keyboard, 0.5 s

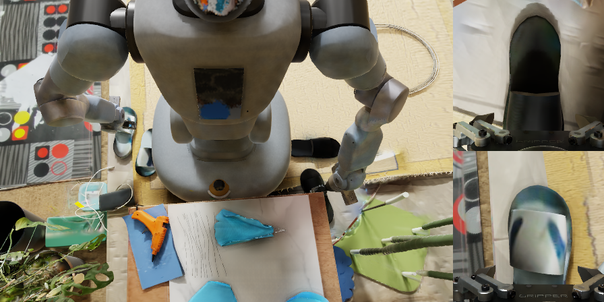R -470 1375 554, -17 96 22, 98 18 -1, 103. L 420 1373 261, -4 100 2, -95 -3 -32, 103. Camera 1441, 1 95 31, 100 -1 0

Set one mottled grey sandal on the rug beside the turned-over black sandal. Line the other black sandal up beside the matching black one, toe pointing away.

R> a3 f28 w6 k1 l1 L> a2 f32 s1 i1
